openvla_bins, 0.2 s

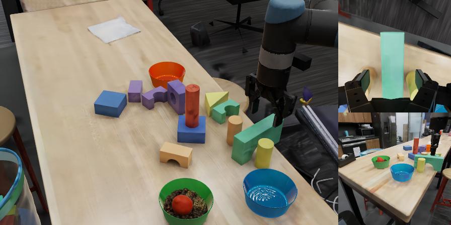R 244 7 1024, 0 80 60, 63 47 -62, 64. Camera 729, 0 -80 -60

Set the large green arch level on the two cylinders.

128 134 132 128 128 128 192
